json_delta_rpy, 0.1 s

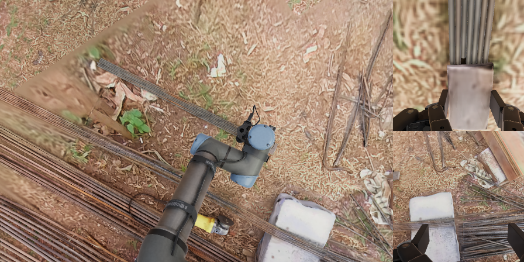R 366 -304 517, 47 1 -88, 2 -100 0, 88. L 657 91 24, 1 -24 -97, 100 3 0, 49. Camera 594 280 1059, -2 8 -100, 47 -88 -8

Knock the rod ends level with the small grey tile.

{"left": {"position": {"x": 0.2, "y": 0.8, "z": 0.2}, "grip": 0.10}}
